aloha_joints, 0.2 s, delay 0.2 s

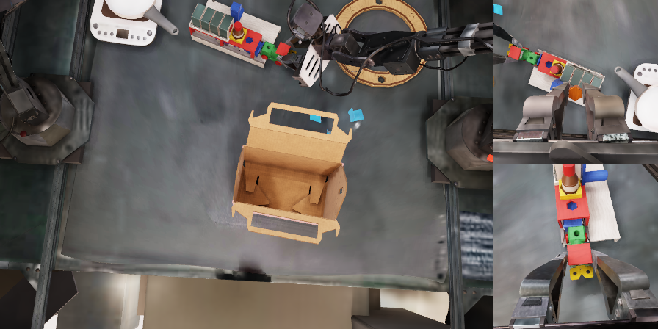R joints -22 9 42 -1 -10 4, 172 -46 68, 29 69 -67, 91 -41 -4, 27. L joints 40 18 -16 -13 93 -53, 227 110 199, -25 -8 -97, -3 100 -7, 15. Camera -259 20 928, 20 0 -98, 6 -100 1
[0.702, 0.317, -0.281, -0.233, 1.620, -0.917, 0.22, -0.380, 0.156, 0.730, -0.010, -0.171, 0.075, 0.39]

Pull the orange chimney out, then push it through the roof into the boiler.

[0.703, 0.317, -0.281, -0.233, 1.620, -0.917, 0.00, -0.373, 0.129, 0.750, 0.019, -0.183, 0.051, 0.00]
